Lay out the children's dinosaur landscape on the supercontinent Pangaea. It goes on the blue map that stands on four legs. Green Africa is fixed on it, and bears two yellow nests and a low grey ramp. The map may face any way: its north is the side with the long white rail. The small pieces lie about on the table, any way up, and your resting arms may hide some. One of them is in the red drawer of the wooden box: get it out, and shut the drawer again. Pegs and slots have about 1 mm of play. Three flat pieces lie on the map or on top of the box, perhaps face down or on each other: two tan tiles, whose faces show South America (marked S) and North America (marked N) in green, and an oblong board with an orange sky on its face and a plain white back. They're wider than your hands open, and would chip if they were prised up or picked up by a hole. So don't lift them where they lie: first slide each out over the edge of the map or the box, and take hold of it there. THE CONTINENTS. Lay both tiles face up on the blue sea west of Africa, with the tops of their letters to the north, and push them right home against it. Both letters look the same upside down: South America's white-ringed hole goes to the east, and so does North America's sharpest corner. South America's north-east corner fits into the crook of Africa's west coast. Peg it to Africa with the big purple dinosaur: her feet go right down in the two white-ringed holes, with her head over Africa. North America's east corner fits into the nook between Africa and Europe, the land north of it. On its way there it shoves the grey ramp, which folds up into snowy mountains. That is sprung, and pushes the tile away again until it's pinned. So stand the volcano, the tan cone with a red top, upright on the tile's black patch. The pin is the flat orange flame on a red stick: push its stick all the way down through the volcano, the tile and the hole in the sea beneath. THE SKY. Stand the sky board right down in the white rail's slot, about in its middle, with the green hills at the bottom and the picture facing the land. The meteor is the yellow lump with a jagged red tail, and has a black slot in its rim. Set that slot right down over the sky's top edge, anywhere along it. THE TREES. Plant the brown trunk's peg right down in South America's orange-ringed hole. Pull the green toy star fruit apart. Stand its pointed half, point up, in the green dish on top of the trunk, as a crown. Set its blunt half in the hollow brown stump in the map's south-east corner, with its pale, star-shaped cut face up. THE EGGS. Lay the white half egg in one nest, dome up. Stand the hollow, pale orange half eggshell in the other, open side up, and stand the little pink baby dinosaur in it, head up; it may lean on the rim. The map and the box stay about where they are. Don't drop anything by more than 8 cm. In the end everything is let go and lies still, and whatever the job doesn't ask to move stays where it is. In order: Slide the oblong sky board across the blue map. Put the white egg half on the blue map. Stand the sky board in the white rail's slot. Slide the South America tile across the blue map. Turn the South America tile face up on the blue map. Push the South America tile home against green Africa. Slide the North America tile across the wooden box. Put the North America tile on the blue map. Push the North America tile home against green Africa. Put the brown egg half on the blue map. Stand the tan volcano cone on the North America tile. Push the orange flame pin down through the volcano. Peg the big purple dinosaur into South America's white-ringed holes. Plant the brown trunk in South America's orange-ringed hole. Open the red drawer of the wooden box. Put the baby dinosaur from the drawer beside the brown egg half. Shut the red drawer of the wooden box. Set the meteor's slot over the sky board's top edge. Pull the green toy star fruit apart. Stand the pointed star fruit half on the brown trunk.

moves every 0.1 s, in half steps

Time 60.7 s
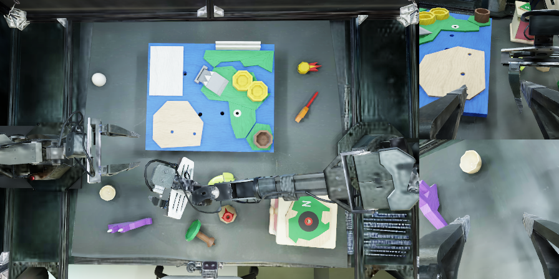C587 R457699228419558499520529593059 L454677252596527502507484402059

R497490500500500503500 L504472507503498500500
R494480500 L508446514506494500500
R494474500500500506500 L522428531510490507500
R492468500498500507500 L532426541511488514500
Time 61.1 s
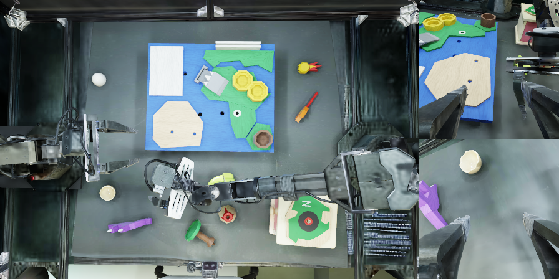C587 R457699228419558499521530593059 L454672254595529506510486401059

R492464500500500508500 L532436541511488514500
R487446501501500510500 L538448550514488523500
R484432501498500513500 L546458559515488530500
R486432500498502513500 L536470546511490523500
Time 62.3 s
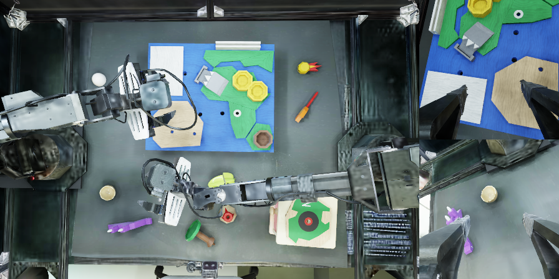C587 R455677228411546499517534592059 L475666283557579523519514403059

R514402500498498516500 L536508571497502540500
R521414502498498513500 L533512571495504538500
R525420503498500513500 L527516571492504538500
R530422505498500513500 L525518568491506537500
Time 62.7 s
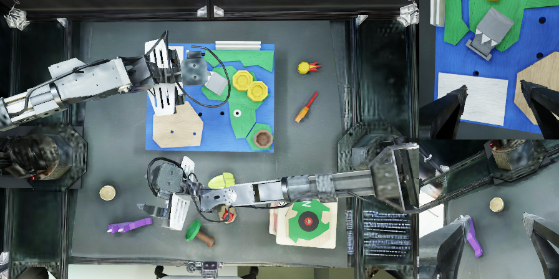C587 R458665228409541498514536592059 L481672295535592518512515402059

R532424505498500513500 L518522567487508535500
R532426505500498511500 L513526565485510534500
R528436503500498511500 L508526560484508529500
R523450503500500508500 L505522551486506522500
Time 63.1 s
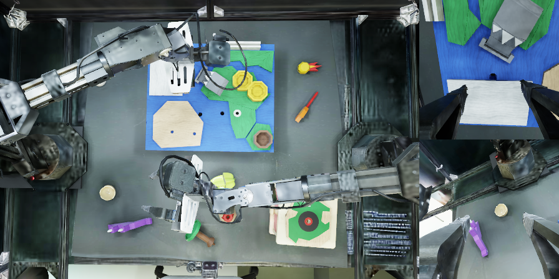C587 R463655229407536497512538592059 L483682305513599507503506400059

R517462503500500506500 L504514541487506515500
R513468502 L502498528493504507500
R511472500 L503494520499502501500
R510474502500500506500 L503494514500502497500
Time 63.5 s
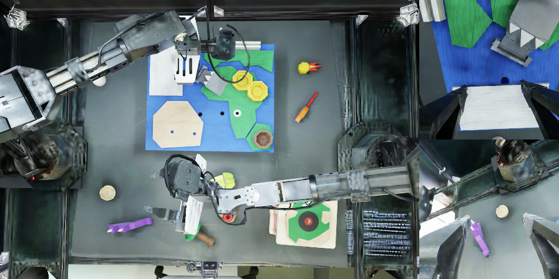C587 R465653229406535497511538592059 L482687309505600501501501400059

R508474500500500506500 L503496511500502497500
R508476500 L503492511
R508478500 L501490513500500497500
R508478500500498506500 L503490511
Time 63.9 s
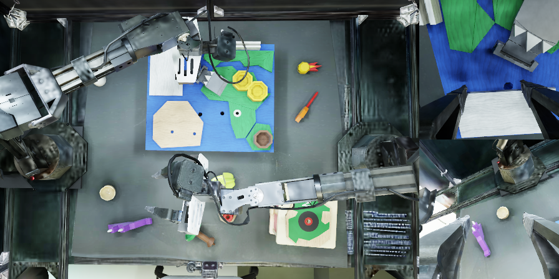C587 R466650230406533497511539592059 L482691309503600499500499400059

R510478499 L503488511500502497500
R507480499 L503486511
R506482500 L504482510
R503486500 L504476510503500494500
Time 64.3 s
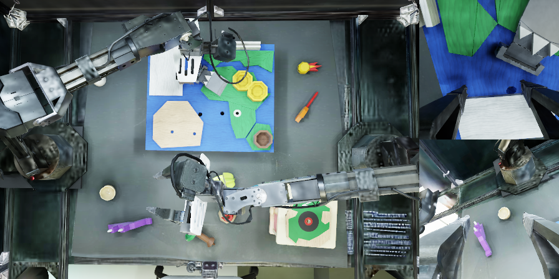C587 R467649229406533497510539591059 L482693310502600498499498400059

R503486500 L503472509503500494500
R503486500 L503472509503500494500
R503486500 L503472509503500494500
R503488500 L503472509503500494500
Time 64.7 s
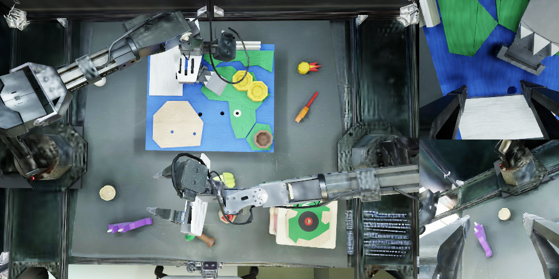C587 R467648229405532497510539592059 L482693310502600498499498400059

R500494500 L504472507503500494500
R500496500 L503478506
L501480501
L501486501
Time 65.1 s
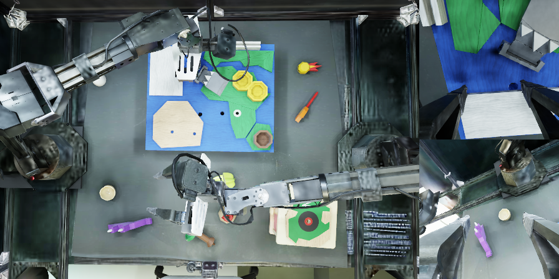C587 R467648229405532497510539592059 L482691311503600499499499400059

L501492501
hold
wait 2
L504504499
L507512499
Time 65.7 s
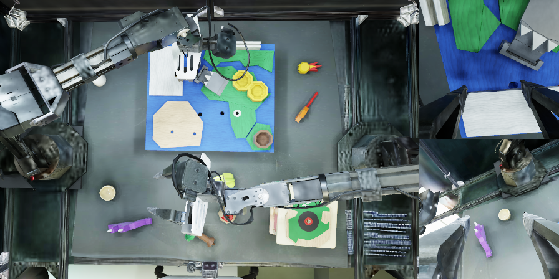C587 R467648229405532497510539592059 L483690311504600499499500400059

L507512499
L507518499
L506522497500500500500
L504528496
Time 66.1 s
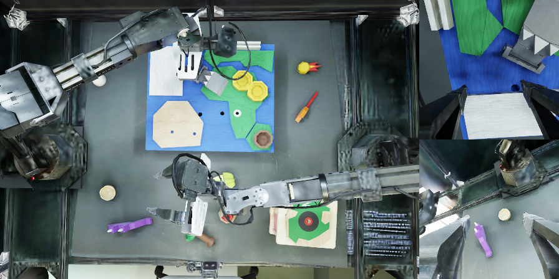C587 R467648229405532497510539592059 L484690312506600501499501400059

L500532494
L497534491
L496536490
L496538490497500506500
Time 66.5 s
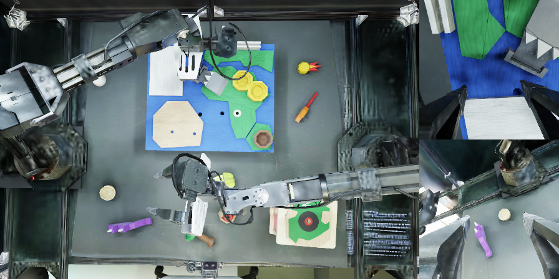C587 R467648229405532497510539592059 L484691312507600501499501400059

L496540490497500506500
L496542490496500504500
L494542491496500507500
L494544491496500507500
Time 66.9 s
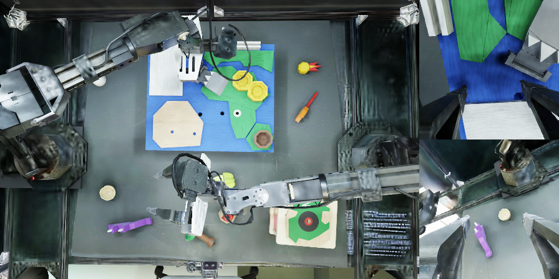C587 R467648229405532497510539592059 L484693312508600501499502400059

L494544491496500507500
L494542491497500506500
L500500500500500500500
hold
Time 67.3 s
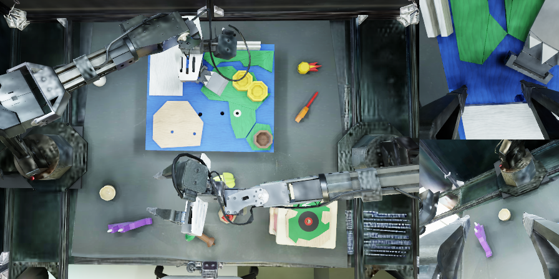C587 R467648229405532497510539592059 L485694312508600502499502400059

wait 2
L497504500
L493504498
L492502500
L487504498
L487504498
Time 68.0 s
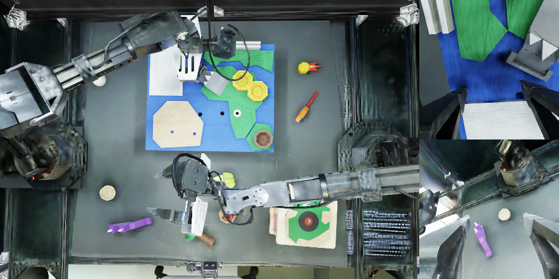C587 R467648229405532497510539592059 L484693312508600502499502400059

L490506498
L492508497
L493506496
L494506497
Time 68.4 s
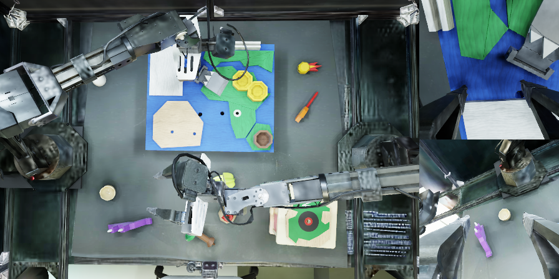C587 R467648229405532497510539592059 L484693312508600502499502400059

L494506497
L494506497
L496504499
hold
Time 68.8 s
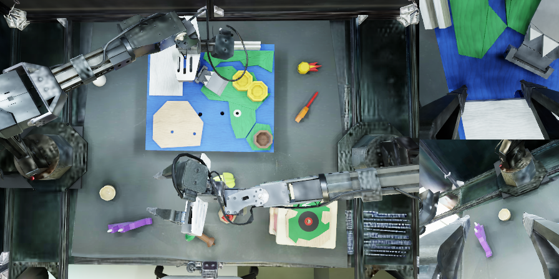C587 R467648229405532497510539592059 L483694312508600501499501400059

hold
hold
L493502498
L489502494499500504500
L489504494
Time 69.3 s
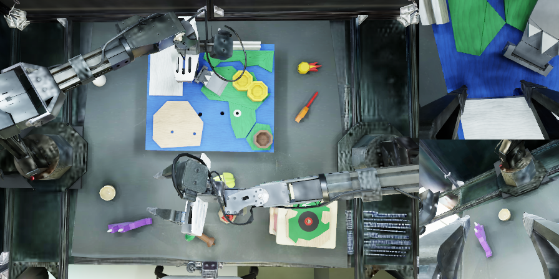C587 R467648229405532497510539592059 L482694312507600501499501400059

L487504496497496506500
L486504500499492504500
L483504503499484504500
L482506507499478501500
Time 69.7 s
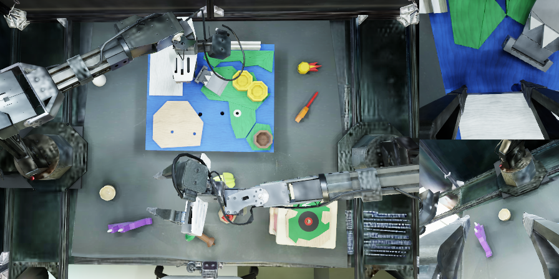C587 R467648229405532497510539592059 L480694311506600500502500400059

L484504510499480501500
L483506511499480501500
L484506510499478501500
L487506507499482501500
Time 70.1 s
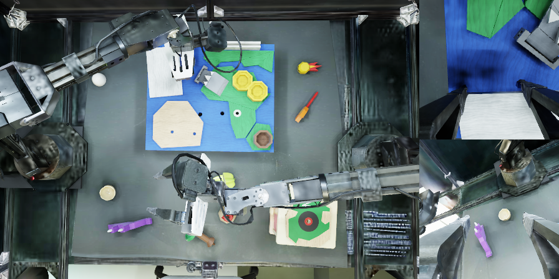C587 R467648229405532497510539592059 L478694313506600501515500401059

L484506507500480503500
L483504508500478503500
L481506510500476503500
L481506510500476503500
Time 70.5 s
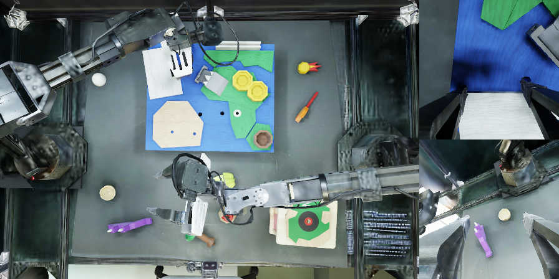C587 R467648229405532497510539592059 L476693313506600501528500404059

L480506508499476501500
L480508508499478501500
L480506508500478503500
L482506507500478503500
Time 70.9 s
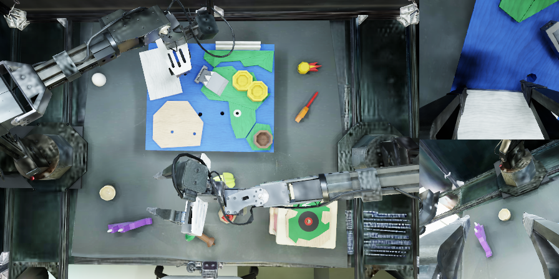C587 R467648229405532497510539592059 L473693314506600502539499408059

L480506505500478503500
L480504505499480501500
L487506504499486501500
L491506503499492501500
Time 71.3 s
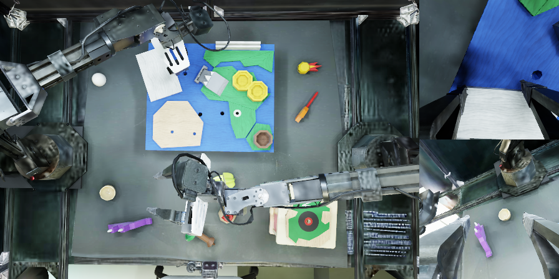C587 R467648229405532497510539592059 L471693315506600502548499412059

L496508501
L497506503
L496506501
L494506503
L496506501
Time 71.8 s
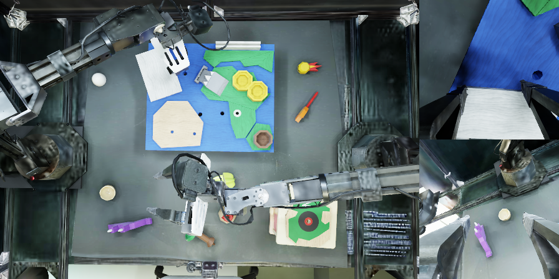C587 R467648229405532497510539592059 L471693315506600502549499413059

L496506501
L496506501
L496506501
L497506500
L499506501
L499506501
L499504501
L499504501
L500500500
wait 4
L500476508501498499500
L500450517
L477442522503496494500
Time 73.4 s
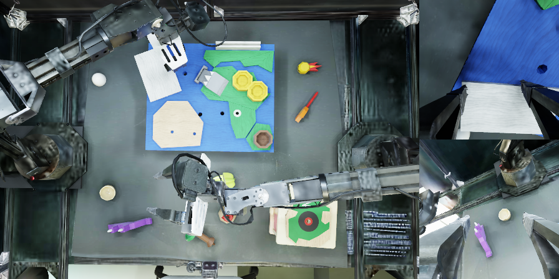C587 R467648229405532497510539592059 L469691316503600501551499414059

L459442521504496490500
L442442518507496487500
L462456509507498490500
L460464502507498490500
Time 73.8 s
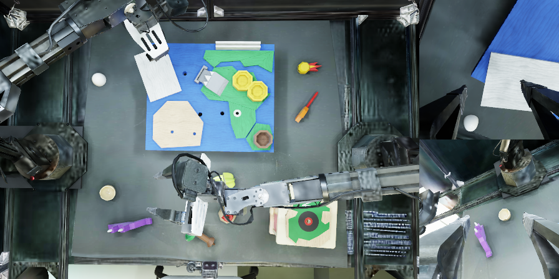C587 R467648229405532497510539592059 L458685320506600503555499417059

L449472494507500490500
L435468496509498489500
L453474501506498492500
L452480494507498493500
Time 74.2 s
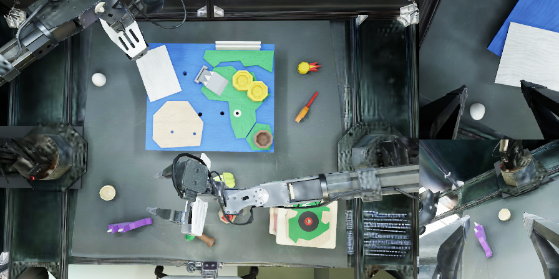C587 R467648229405532497510539592059 L447682320509599505558499419059

L446486485507498493500
L434484484509498492500
L453488492507498493500
L456494487507498493500
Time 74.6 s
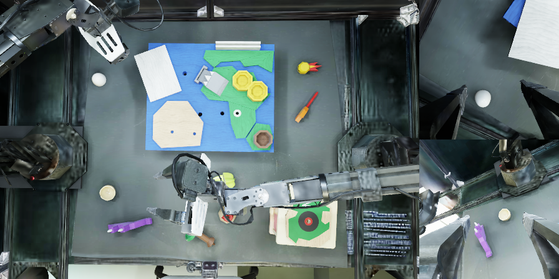C587 R467648229405532497510539592059 L436681318511599508561500421059

L449500480507498493500
L437500475509496492500
L456498484507498493500
L459506481509498494500
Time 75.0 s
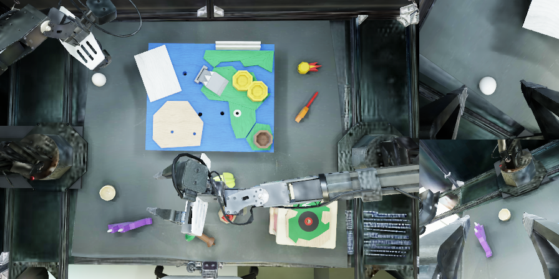C587 R467648229405532497510539592059 L425682314513598512564501423059

L455514474509498494500
L442516470509496494500
L461512480507498496500
L465520478507498496500
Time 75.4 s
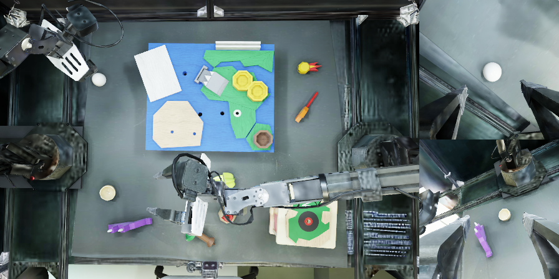C587 R467648229405532497510539592059 L415685310515598516567502426059

L465530473506498497500
L462532473506498497500
L468528478506498497500
L485518487
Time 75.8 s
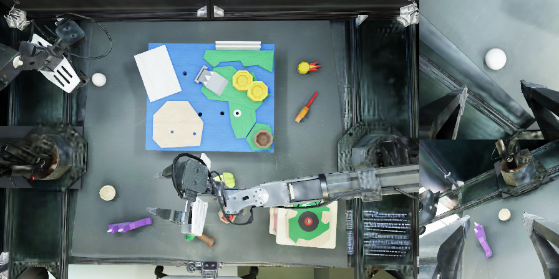C587 R467648229405532497510539592059 L408690305515597520570504429059

L497520497
L504526499
L504528501
L507524502
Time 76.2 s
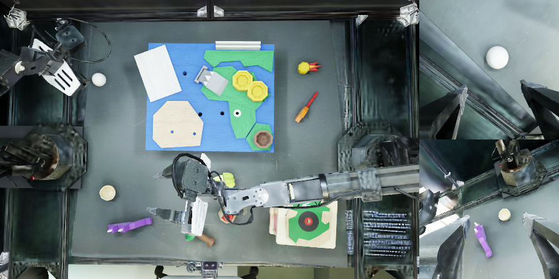C587 R467648229405532497510539592059 L407694305515597521570504429059

L506522500
L506520500501502499500
L506520500
L506520503
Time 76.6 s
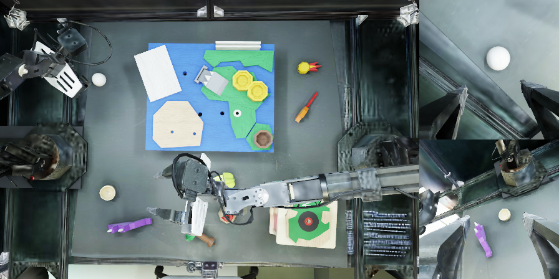C587 R467648229405532497510539592059 L406697304516596521571504429059

L507516504
L507510502
L508506500
L508502500
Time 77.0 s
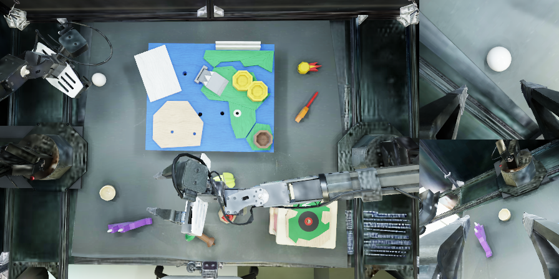C587 R467648229405532497510539592059 L406698305516596522571504430059

L510502502
L508502500
L507502502
L506500503
L504498501
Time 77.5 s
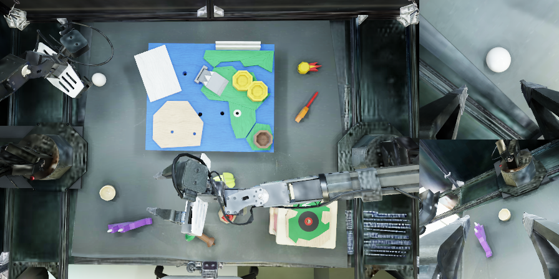C587 R467648229405532497510539592059 L406699305516596521570504429059

L504498501
L503498503
L503498503
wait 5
L510522504
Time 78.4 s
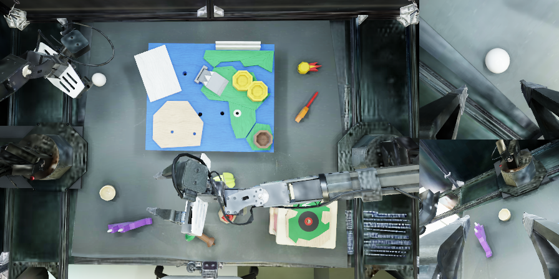C587 R467648229405532497510539592059 L407699305516596521570504428059

L518548504500500497500
L523564503
L520570497
L514564497
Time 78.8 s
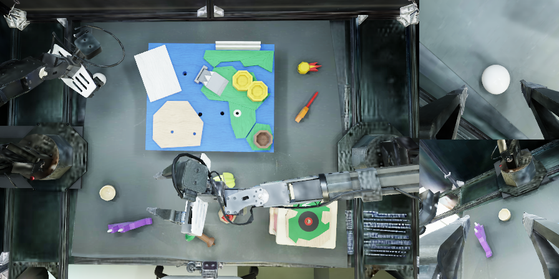C587 R467648229405532497510539592059 L412708307518596522569504428059

L509558497
L501536496
L497520491
L494510489
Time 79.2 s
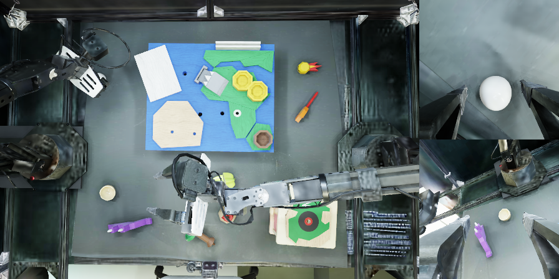C587 R467648229405532497510539592059 L413713308518596522569504428059

L493510487
L493508487497498500460
L493508487497498500460
L494504491500500500473
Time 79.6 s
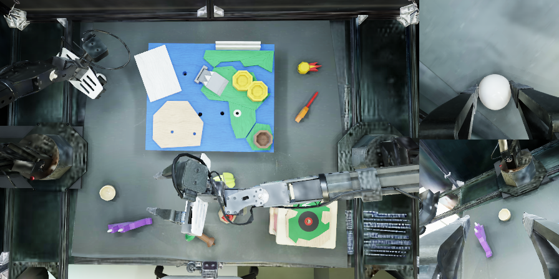C587 R467648229405532497510539592059 L413714307518596522570503428033

L497502497500500500487
L497502497500500500487
L496502496500500500487
L499482496
L499462496
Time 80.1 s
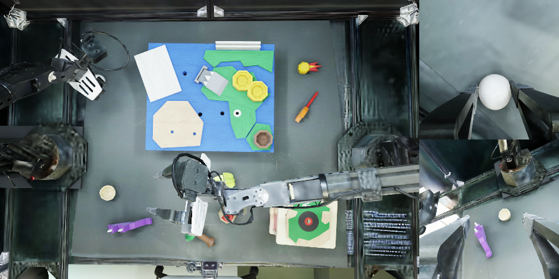C587 R467648229405532497510539592059 L412713306518596521569503428033

L500434503
L503416511
L505436514
L507464513
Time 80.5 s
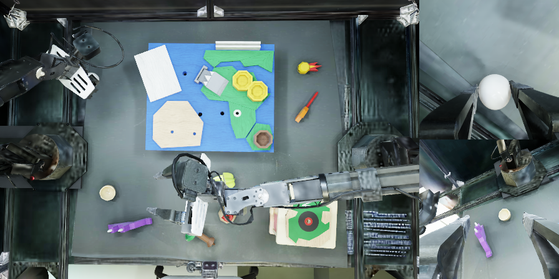C587 R467648229405532497510539592059 L411704305517596520569503428033

L507482513
L505486514
L507486516
L507486516
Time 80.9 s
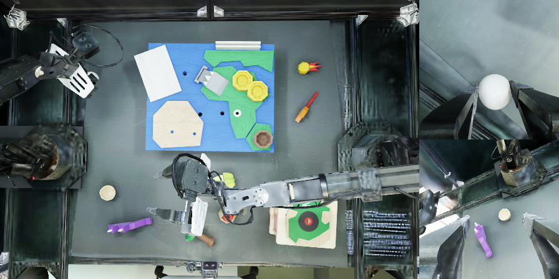C587 R467648229405532497510539592059 L412703305517596521569503428033

L506490511
L503494506
L500498503
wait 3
L507474504
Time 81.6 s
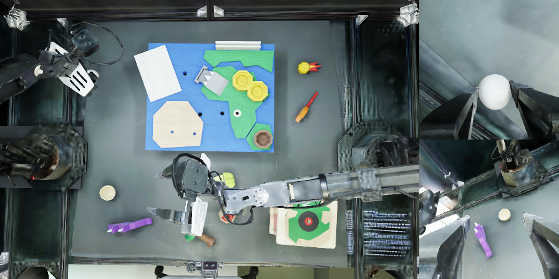C587 R467648229405532497510539592059 L412701307518596522570503428033

L511448509
L541428527499506499490
L567424540497512500490
L579438541497514500490
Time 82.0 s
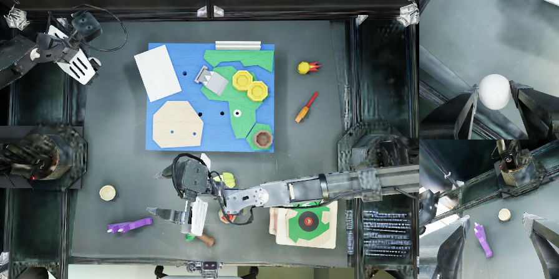C587 R467648229405532497510539592059 L420689312519596521567503426033

L576452535497512500490
L570462532499512501490
L548476520499508501490
L551478518499508501490
